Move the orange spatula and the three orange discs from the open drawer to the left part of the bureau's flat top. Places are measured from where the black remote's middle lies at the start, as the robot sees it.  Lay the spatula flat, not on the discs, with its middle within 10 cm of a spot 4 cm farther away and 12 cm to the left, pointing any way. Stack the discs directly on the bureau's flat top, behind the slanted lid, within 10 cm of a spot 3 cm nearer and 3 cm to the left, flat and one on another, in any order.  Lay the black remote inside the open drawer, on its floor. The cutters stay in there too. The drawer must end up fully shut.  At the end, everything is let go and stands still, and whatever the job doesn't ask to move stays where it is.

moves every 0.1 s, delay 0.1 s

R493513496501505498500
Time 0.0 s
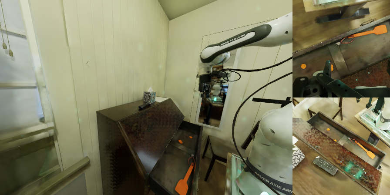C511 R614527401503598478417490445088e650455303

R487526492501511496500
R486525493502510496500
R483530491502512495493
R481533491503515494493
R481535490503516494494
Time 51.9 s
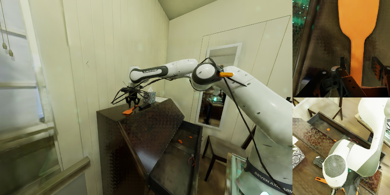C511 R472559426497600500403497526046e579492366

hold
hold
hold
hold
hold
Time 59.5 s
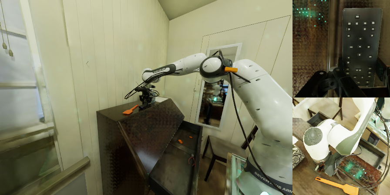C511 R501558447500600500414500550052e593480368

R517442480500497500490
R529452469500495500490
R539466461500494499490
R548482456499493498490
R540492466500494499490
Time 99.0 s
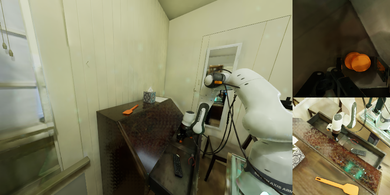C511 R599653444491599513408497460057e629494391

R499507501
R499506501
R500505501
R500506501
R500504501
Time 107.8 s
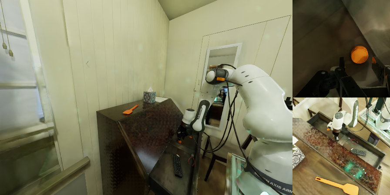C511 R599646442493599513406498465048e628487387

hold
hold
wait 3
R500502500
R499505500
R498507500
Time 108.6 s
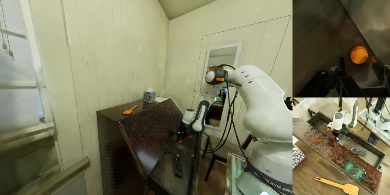C511 R599647442493599513406498466048e627488387

R498509501
R497510501
R498509502
R498510502
R499510501
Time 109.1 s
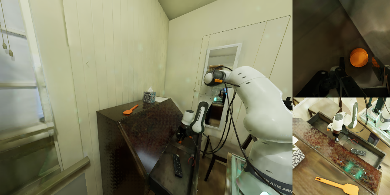C511 R598650442493599513406498466048e626490389

R499508501
R499508501
R499509501
R500507501
R500507501
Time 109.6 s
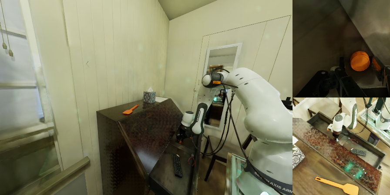C511 R598653442493599513406498466048e624493390

R500506501
R500505501
R499505501
R499505501
R499505501
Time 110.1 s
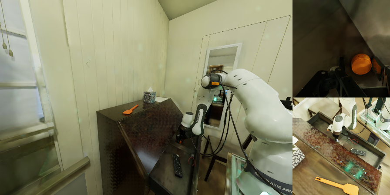C511 R598655442493599513406498465048e624494391

R500504501
R500504500
R500504500
R500504500
R500504500
R500504500
R500504500
R500504500
R500502500
R500500500
R500500500500500500489
R500500500500500500489
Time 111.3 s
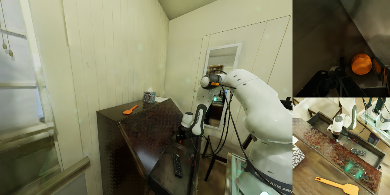C511 R598655442493599514406498465046e623494391

R500500499500500500460
R499498497499500500463
R499498497499500500464
R499499496499500500469
R498499496499500500469
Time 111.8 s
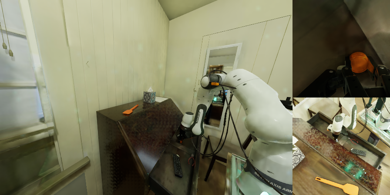C511 R598654443493599514406498466031e623494391

R498499496499500500469
R498499496
R498499496
R499499496
R499499496
R499499496
R499499496
R499499496
R501499496
R501499497
R502499497
R502499497
R502499497
R502499498
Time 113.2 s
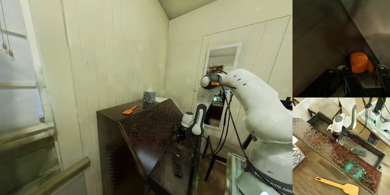C511 R597654442493599514406498465030e623494391

R502499499
R502499500
R502499500
R502499500
R502496500
R502494500
R502490500
R501487501
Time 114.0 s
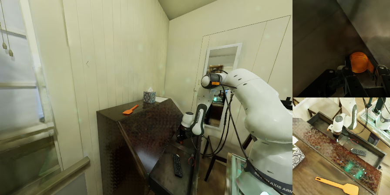C511 R598654441493599513406498466030e624493390

R501487503
R500489504
R500491505
R500493505
R500494505
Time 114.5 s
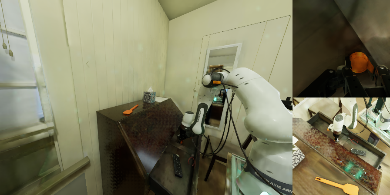C511 R598653440493599512406498466030e625492390

R500494505
R500495505
R500496504
R500498502
hold
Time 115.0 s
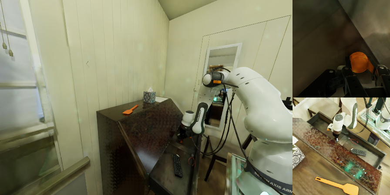C511 R598651442493599514406498466030e625491389

hold
hold
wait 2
R500485498
R501470496
R503449493
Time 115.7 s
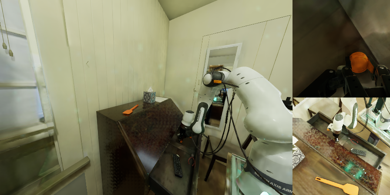C511 R597649442492599513406497465030e627488387

R504432490
R500422488
R496419486
R486422485500498498490
R478426486500496498490
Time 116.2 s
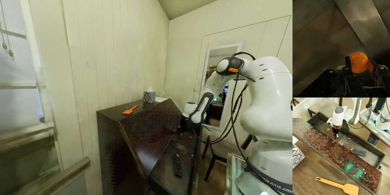C511 R594624440491599514406496465030e634472373

R468432488500495498490
R462437492500495498490
R457442496500495498490
R453444499500495498490
R451444503501495499490
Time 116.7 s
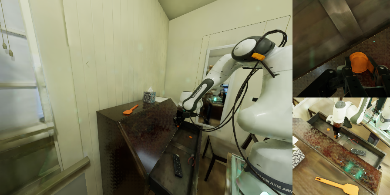C511 R579601435492599511409497458030e631460355

R448443507501495499490
R447442509501495500490
R445442509501496500490
R442441509501496501490
R440441508501496501490
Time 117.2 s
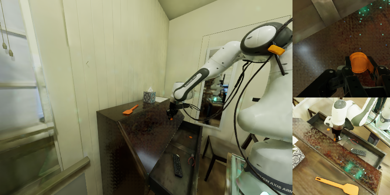C511 R560582435493599511413499451030e624456346

R439440508501496501490
R439440508500496502490
R438440509500497502490
R438440509499498502490
R435444510499498503490
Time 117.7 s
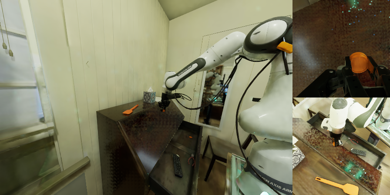C511 R539561434493599511418501443030e620456344

R433449512499498503490
R436462515499499502490
R440473517499500502490
R443482519498500502490
R459492520
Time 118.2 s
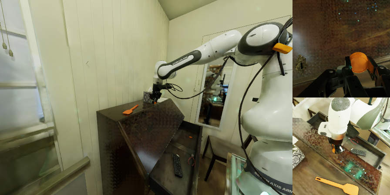C511 R518545432492599510422500437030e617460351

R458498521499502502490
R456503522499502501490
R449504521500501501490
R458504518
R462516519
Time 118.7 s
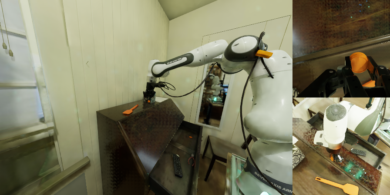C511 R504544434490599508425498434030e612467362

R467523520500503500490
R470528520501503499490
R472527518501503499490
R479526517501504500490
R485522516502505500490
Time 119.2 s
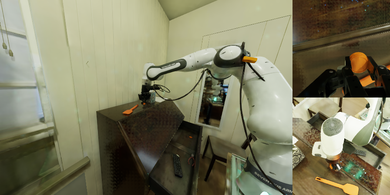C511 R496552435490599506427497432030e606473368

R490519517502505500490
R491516517503505500490
R490515517504505501490
R490513516504505501490
R490514515504505501490
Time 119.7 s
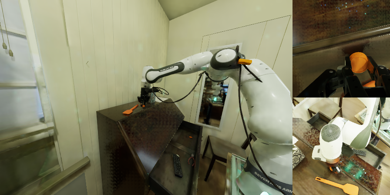C511 R495556435491599505427497432030e604476370

R491515515504505501490
R491515515504505501490
R492513514504505501490
R492511514504505501490
R493509513504504501490
